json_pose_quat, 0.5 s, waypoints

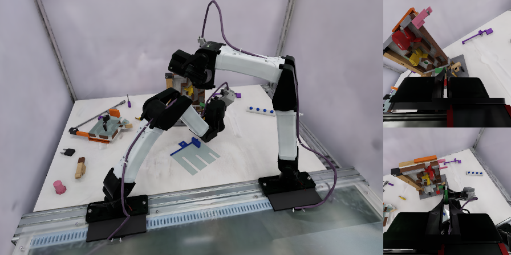R 313 -61 287, 83 -37 -41, -40 -92 1, 11. L 402 -94 126, 99 -13 3, -10 -86 -50, 3. Camera -472 137 727, 76 -14 -63, -17 -98 0
{"right": {"position": [0.313, -0.061, 0.287], "rotation": [0.116, 0.824, -0.166, 0.529], "gripper": 0.011}, "left": {"position": [0.402, -0.094, 0.126], "rotation": [0.140, -0.658, 0.225, -0.705], "gripper": 0.003}}

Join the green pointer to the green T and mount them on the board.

{"right": {"position": [0.313, -0.061, 0.288], "gripper": 0.000}, "left": {"position": [0.403, -0.084, 0.130], "rotation": [0.273, -0.643, 0.274, -0.661], "gripper": 0.000}}
